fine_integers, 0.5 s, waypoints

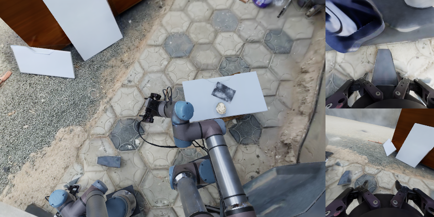R 413 -42 380, 50 48 -72, 79 -60 14, 88. L 72 496 66, -23 10 -97, 79 60 -13, 88. Camera 64 -19 1343, 30 -11 -95, -35 -94 0
41340,-4221,38043,-24154,-12772,-10545,8760,7181,49597,6600,-13050,-25785,228,8756

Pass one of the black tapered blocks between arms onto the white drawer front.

41344,-4221,38049,-24147,-12796,-10561,8744,7091,49589,7098,-13019,-25757,157,3255
